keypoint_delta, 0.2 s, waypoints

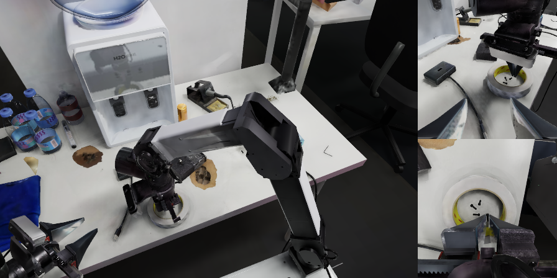R -108 667 352, 3 100 0, 43 -1 -90, 3. L -260 561 247, 54 32 78, 82 -1 -57, 39. Camera 706, 0 75 66, 100 0 0

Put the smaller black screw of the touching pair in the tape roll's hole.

R496517500498500495494501503 L500500500504499498496499503
